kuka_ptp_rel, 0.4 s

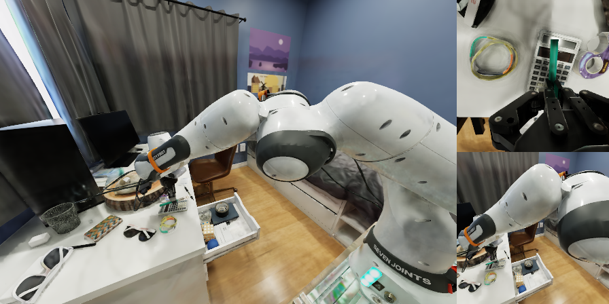R joints 60 62 -30 -66 28 122 122, 575 507 51, 2 -1 -100, 100 -3 2, 8. Camera 1 476 523, 83 -40 -39, -44 -90 -1

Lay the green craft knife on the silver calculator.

PTP_REL {A1 -0.45, A2 1.50, A3 0.36, A4 1.57, A5 0.08, A6 0.15, A7 0.35}
GRIP(0.1)
